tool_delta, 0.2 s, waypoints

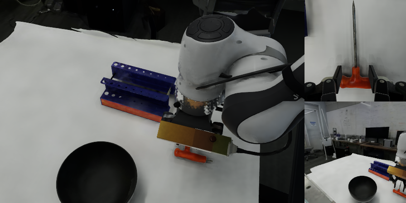R 90 596 348, 0 100 1, 96 0 -26, 46. Camera 622, 0 78 63, 100 0 0

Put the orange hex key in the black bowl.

R497503511500500500501
